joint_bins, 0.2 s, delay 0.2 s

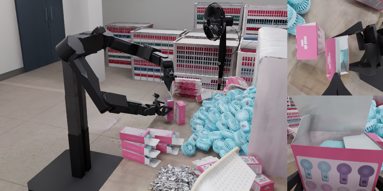R joints -37 4 80 -58 -48 -17 -23, 505 133 110, 75 67 -1, 67 -75 0, 79. L joints 61 -41 -71 85 68 -19 -65, 499 162 217, 20 -33 -92, -87 -50 -1, 0. Camera 978 -1671 866, -32 88 -34, 94 34 0

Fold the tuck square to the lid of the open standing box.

128 128 128 128 128 128 128 192 128 128 128 128 128 128 128 0
